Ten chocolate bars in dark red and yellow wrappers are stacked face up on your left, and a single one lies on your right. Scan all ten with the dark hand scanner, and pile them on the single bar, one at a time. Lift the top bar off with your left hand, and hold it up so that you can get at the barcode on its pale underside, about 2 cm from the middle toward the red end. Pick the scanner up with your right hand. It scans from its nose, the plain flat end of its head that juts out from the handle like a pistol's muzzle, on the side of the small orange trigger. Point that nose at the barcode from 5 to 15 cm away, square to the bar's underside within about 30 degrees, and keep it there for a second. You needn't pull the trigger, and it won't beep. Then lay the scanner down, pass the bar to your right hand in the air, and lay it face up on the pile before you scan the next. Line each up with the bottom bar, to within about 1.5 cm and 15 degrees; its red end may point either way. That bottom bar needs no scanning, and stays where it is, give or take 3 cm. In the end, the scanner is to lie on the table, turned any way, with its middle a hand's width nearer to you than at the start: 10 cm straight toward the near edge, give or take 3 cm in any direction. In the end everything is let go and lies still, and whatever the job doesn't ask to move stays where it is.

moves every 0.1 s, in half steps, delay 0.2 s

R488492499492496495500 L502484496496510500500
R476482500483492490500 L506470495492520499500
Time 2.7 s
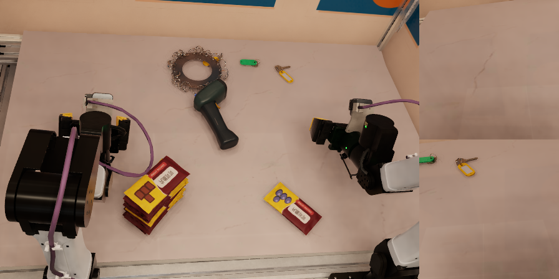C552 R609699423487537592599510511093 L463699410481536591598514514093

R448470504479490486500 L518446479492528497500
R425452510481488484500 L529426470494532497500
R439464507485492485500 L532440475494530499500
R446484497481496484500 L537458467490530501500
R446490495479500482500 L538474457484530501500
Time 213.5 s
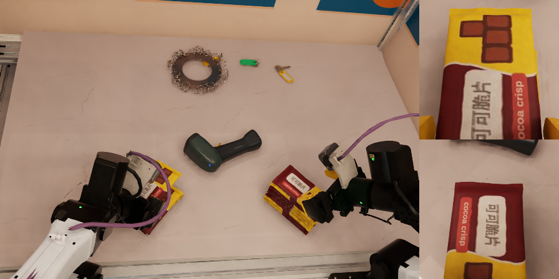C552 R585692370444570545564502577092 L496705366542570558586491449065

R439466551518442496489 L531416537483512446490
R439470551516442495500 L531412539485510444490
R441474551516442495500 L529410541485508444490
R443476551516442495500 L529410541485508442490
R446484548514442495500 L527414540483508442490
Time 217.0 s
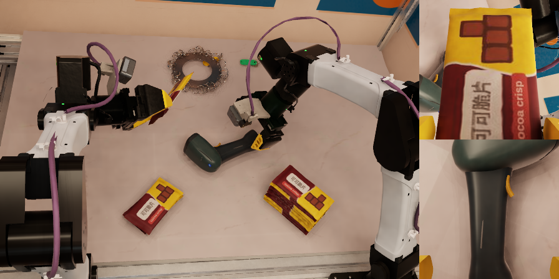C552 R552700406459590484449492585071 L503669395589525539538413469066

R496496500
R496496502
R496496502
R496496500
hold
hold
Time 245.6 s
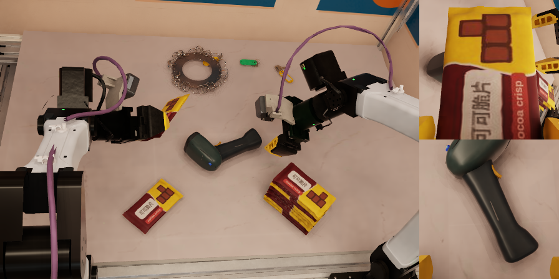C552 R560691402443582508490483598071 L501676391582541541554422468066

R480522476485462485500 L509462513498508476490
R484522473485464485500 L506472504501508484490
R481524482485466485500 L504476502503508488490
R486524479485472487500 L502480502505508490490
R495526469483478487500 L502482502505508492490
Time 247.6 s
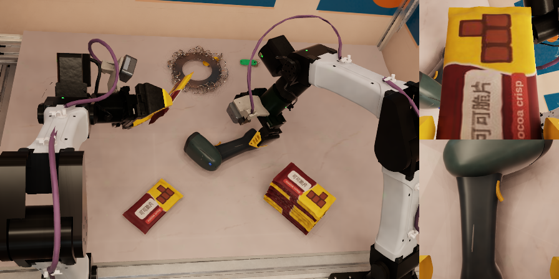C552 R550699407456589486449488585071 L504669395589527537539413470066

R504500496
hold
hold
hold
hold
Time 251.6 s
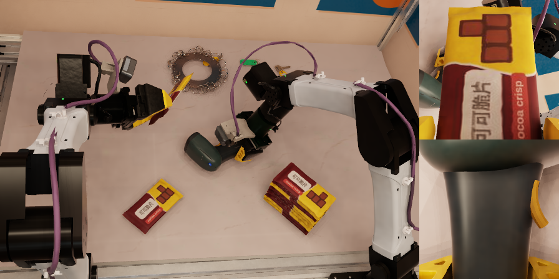C552 R548718406458589484449492586038 L503669395589527537539413470066

R503466494
R503438486505494506490
R504410476511488511490
R505384466520480520490
R501370462528474528490
R500372456531470533490
R496380451529466535490
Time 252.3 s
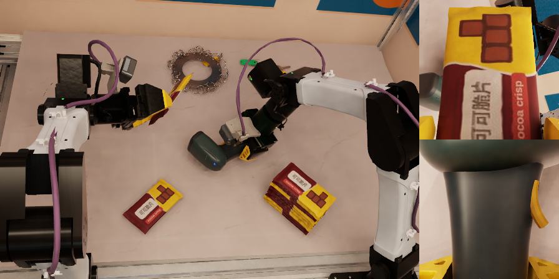C552 R550710403457589485446488583038 L503669395589527537539413470066

R492398455527468534490
R487408461525468534490
R484432473518476528490
R481448484512482523490
R481460490506488521490
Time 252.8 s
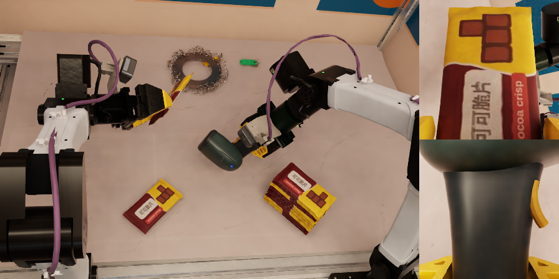C552 R552695395449586492437470572038 L503669395589527537539413470066

R483464492504490518490
R483466492504492518490
R483466492504492518490
R484466495505494516490
R486470499507496513490
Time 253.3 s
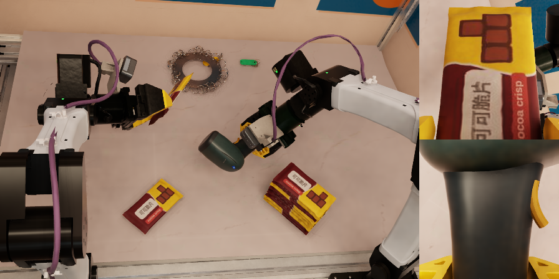C552 R552693394447584491435467569038 L503669395589527537539413470066

R490480503505498508490
R494492505
R496502504
R498504504
R500504502
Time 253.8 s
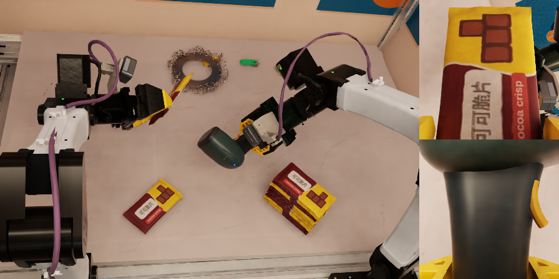C552 R550689393442581491436461566038 L503669395589527537539413470066

R500504502
R502504500
R502504500
R502504500
R502504502
R502504500
R500504500
R502504502
R502504502
R502504502
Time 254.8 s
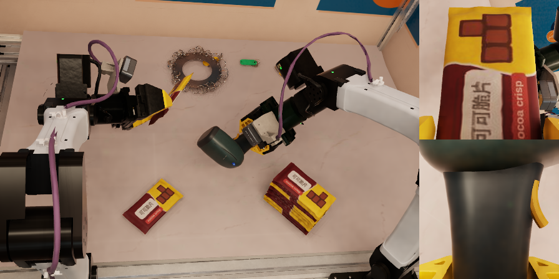C552 R550689394442581492436461566038 L503669395589527537539413470066

R502504502
R502504502
R502504502
hold
hold
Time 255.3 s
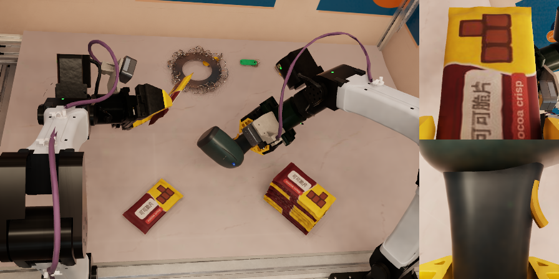C552 R550689394442581491436461566038 L503669395589527537539413470066

hold
hold
R501518508495506494490
R501532516489510489490
R499554530483516485490
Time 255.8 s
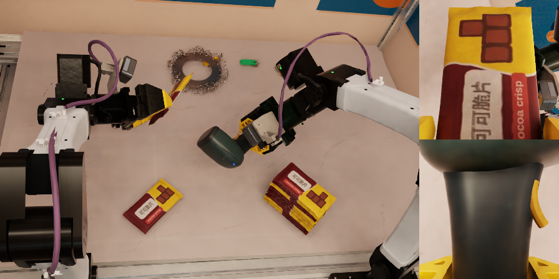C552 R550689394442581491436461566038 L503669395589527537539413470066

R498566542481520482490
R501546532487516487490
R501548532489518487490
R503550538489520487490
R501538538493516489490
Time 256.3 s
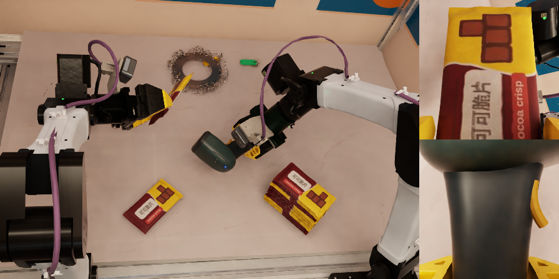C552 R549701397448584486437474573038 L503669395589527537539413470066

R503552540491518487490
R505560541489520487490
R503542536493518489490
R505542531491518487490
R506536525489520487490
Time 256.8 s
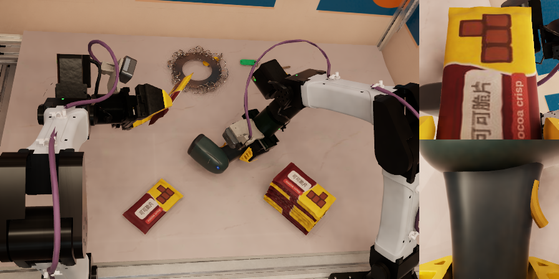C552 R548712401454587483441484579038 L503669395589527537539413470066

R504530522491516489490
R507528515493512491490
R509518511497508494490 L506508499506506504490
R507510511498506496490 L514518497513512511490
R507510509498506496490 L520528498520520520490
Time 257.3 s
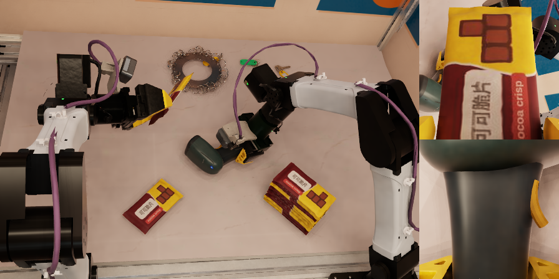C552 R548718404457588482446491584038 L503669395589527537539413470066

R509510509498506496490 L526538498526526526490
R509510507498506496533 L530544503529528531490
R509510507498506496533 L528542502531530535490
R511498507498504496528 L530540503533530535490
R514488505498504496500 L530540505533532535490
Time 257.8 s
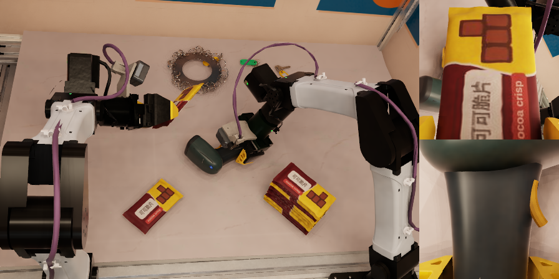C552 R548718404457588482447491584056 L507673394590533530544423453066

R520458506 L530542503533532535490
R528436498497502494500 L530542503531532537490
R535414493492504499500 L528538502529530535490
R541398485490506505500 L526534504527526530490
R540394479489506509500 L522530504522522526490
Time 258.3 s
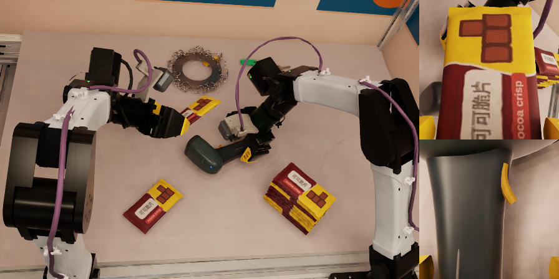C552 R549715408456588484450491586070 L513679395587545522546445430066

R532382473485508517523 L522530506520522526490
R525374468482510525523 L525526508520522526490
R519382464482510525512 L525524508518522526490
R518380459480512526500 L526524506518522526490
R512374457478512528500 L526524506518522528490
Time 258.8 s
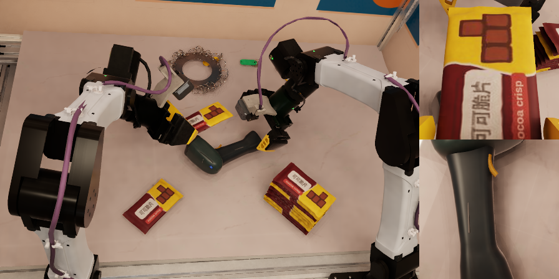C552 R556700410450585483457493590092 L518682395582554518541465416066

R508378457478512528500 L524524506518520526490
R484384448475514530500 L526524506520522528490
R461392438473516532500 L527524508522524530490
R459410442478514528500 L523522508516520525490
R448442445479512528500 L525520508514518523490
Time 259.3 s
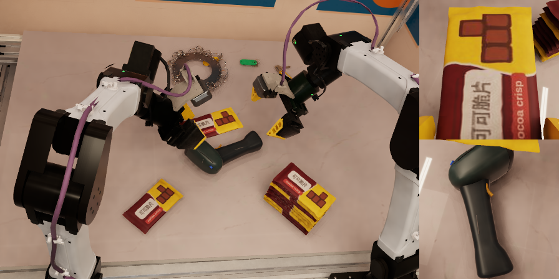C552 R557685408437575481468497595092 L523684396576562517533484407066

R442472451482512527500 L525520508512516521490
R449486460486508521500 L521518510508512519490
R454490472492504517500 L513516507503508512490
R460486480501500516500 L503516506499504510490
R471484481503498514500 L502516504495502508490
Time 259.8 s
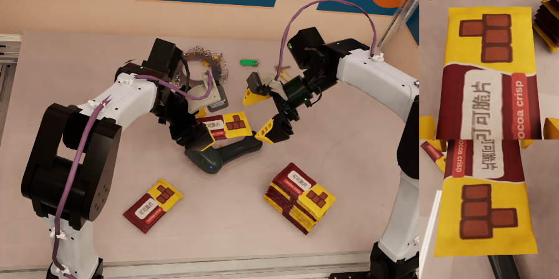C552 R550682402429567479477507597092 L528684397571568516525498403066

R474488480501498512500 L502514504496502506490
R474490478501496510500 L504514502496502506490
R474492476501496510500 L504512500496502504490
R476492476501496508500 L502508498
R480494476501496508500
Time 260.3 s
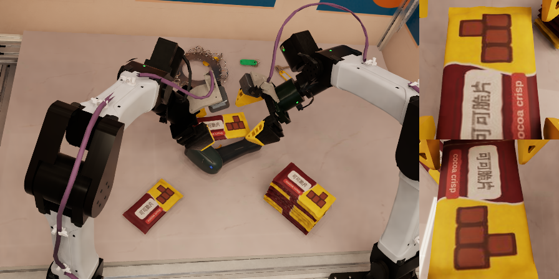C552 R546684402426565480479506598092 L528686398569570516524498403066

R482494478501496508500
R482496478501496506500
R480498478501496506500
R484496479501496506500
R488494481501496506500
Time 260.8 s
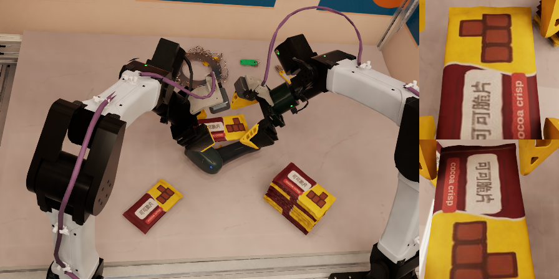C552 R543685401426564480479506598092 L528686398569571515523497403066

R492492481502496504500
R494490481502496504500
R494490481500496504500
R494490481500494504500
R495490484502496504500
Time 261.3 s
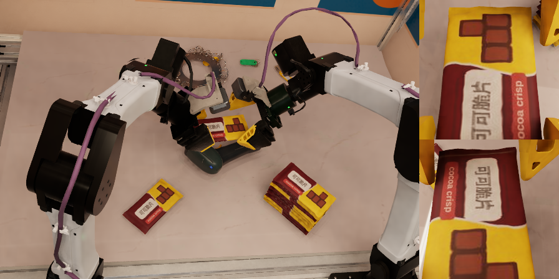C552 R542686401425563481479505598092 L528686398569571515523497403066

R497488488502496504500
R499486490
R498480496504498504500
R498484498
R498492498
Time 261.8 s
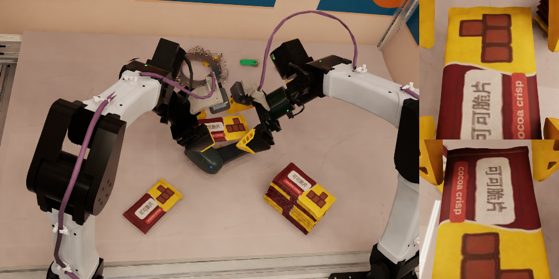C552 R541686399425563479478506597092 L528686398569571515523497403066

hold
hold
hold
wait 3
R500502502500500500460
R500502502500500500460
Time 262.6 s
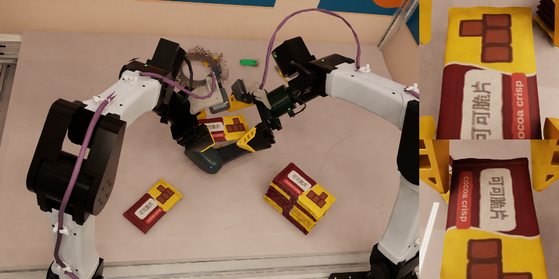C552 R541685398425562479477505597092 L528686398569571515523497403066

R500502502500500500460
R500502500498500500460
R500502500498500500460
R500502500498500500460
L500498502500500500529
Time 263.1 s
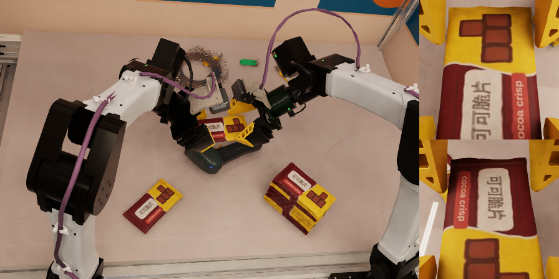C552 R541685399425562480477504597066 L528686398569571514523497403066

L498500500500500500529
R506502501 L486494495500500500525
R512502499 L475492488
R531500487 L455496466500490502500
R547500472 L437500444498482502500
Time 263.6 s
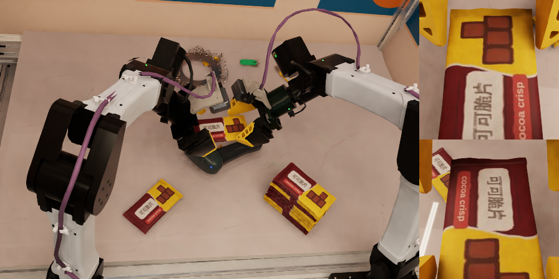C552 R541685399424562480477504597066 L528686398569571515523498403093

R547498472 L445500443500482502500
R551484462502510502490 L448504447502476500500
R552478452504518502490 L448518451502468502500
R546482454502520502490 L448526453500468504500
R543478464506528503490 L448526455502464504500
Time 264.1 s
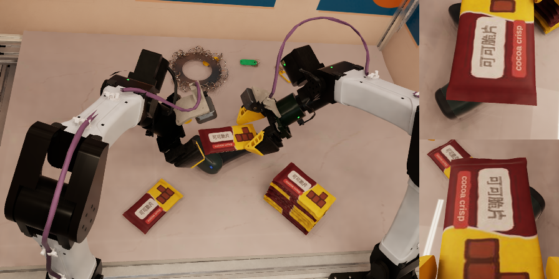C552 R548686392425563478478507597066 L520687389568571519530497405093

R543484470506538503490 L447528457504460502500
R540494475504538498490 L451532462502464504500
R542492478506542499490 L451534462502460504500
R540492479508546499490 L451538464504458504500
R538500481506542497490 L455538464502462504500
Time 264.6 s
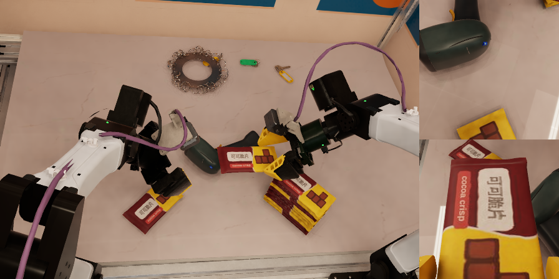C552 R556684379422561488491508599066 L512693377562572530547496412093

R538496477506544497490 L455540462502462504500
R536496477506546497490 L455544462504458504500
R536502479504544494490 L459544462502462504500
R538500477504546496490 L459550460502462504500
R540502477504550496490 L459552466504460504500
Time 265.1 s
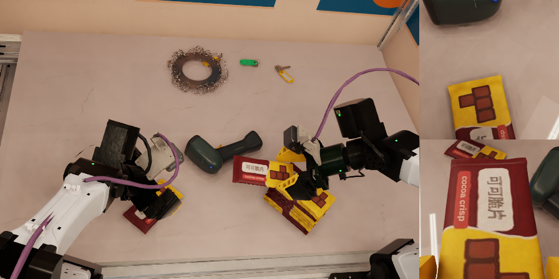C552 R564683368421561505511506599066 L505700368553574542564497423093

R540510479503548494490 L461554467502462504500
R542510483501548494490 L468544477502466504500
R541514491499548494490 L475534492502470502500
R543520492499546492490 L476532496502474502500
R540518497499542492490 L478528498504476502500
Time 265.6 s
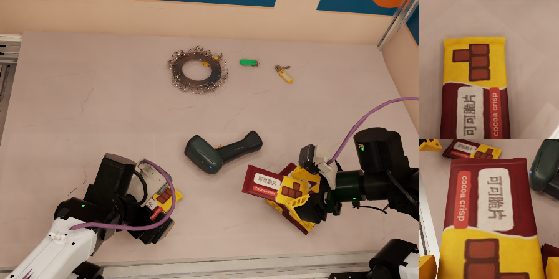C552 R568681358422560520527504596066 L500708360545574550576498435093

R536516507501540492490 L482522500504480502500
R531516515501538494490 L486512503506484503500
R529518517503536494490 L486510505506486503500
R527516518504536496490 L488508505506490503500
R525512518506534497490 L488510503506492503500
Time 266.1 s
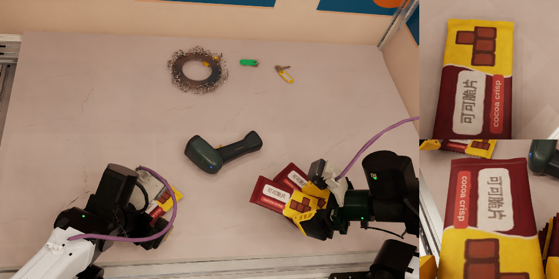C552 R572683352426562527538505592066 L499711359540575552581497442093

R523508518506534499490 L490510503506492503500
R522506524508532499490 L490510503506492503500
R520504528508530501490 L492506503504494502500
R517500532508526501490 L494502505
R513498531508524501490 L498498504
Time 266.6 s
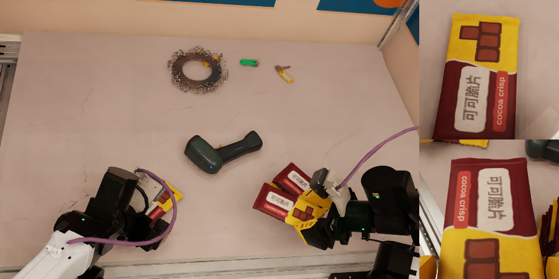C552 R574685349429563531544506589066 L498712358538575554583498444093

R512496529508520501490
R510494529510518501490
R510494527510518501490
R508494525510516501490
R504494520508512503490
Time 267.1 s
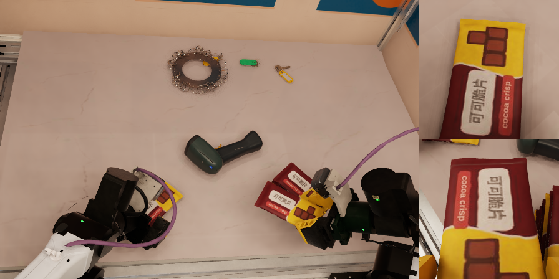C552 R575686350431564535549505587066 L497712359537573557584500445093

R501494514506508503490
R497492510504504502490
R495490508
R496492504
R496494502
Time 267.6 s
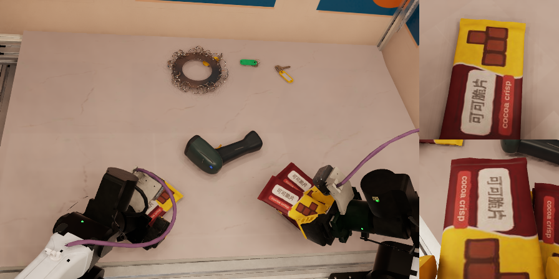C552 R576686353434564540554502584066 L497712359537573557584500445093

R496496500
R498496500
hold
hold
hold
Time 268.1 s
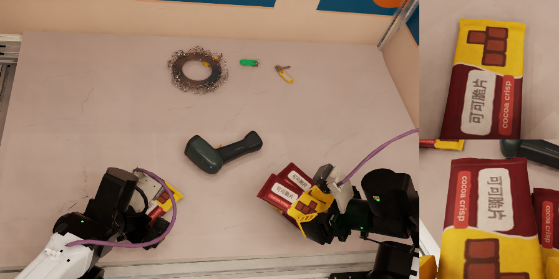C552 R576685353433562541554502584066 L497712359537573557584500445093

R504480502495502494490 L498506502
R507462507489506485490 L500510504500504500500
R515436513484508481490 L500512504
R525426514482508478490 L501510506502506500500
R532444507482506478490 L505502508504508498500
R538454499478500476490 L507500509504510498500
R544460500476498472490 L507502509502510498500
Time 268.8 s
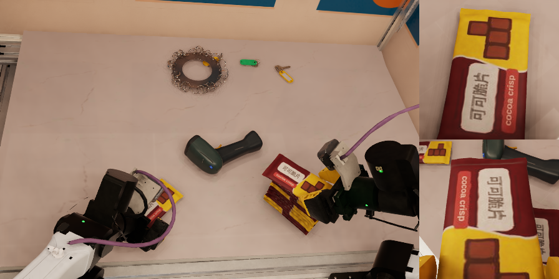C552 R577672359440567545561502579066 L496714359536575556584500446093

R544462500476498474490 L507502507502510498500
R542506500482494480490 L507504507502510498500
R544554498485494487490 L507504507504510496500
R537568491485492489490 L508502505504510496500
R519580484492490499490 L508502505504510496500
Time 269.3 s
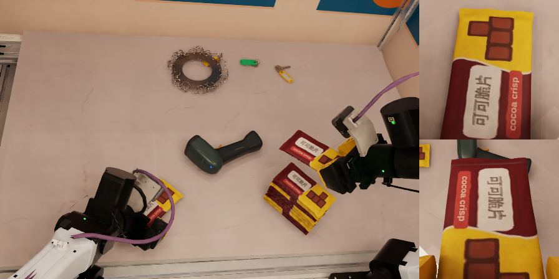C552 R583663366451575545568501574066 L496715360537575555583500444093

R504576482503488510490 L509500507504510496500
R497576484509490517490 L507502507504510498500
R495572494514494521490 L507504507502510498500
R486568501518496526490 L507504507502512496500
R484548503516496521490 L507502507504510496500
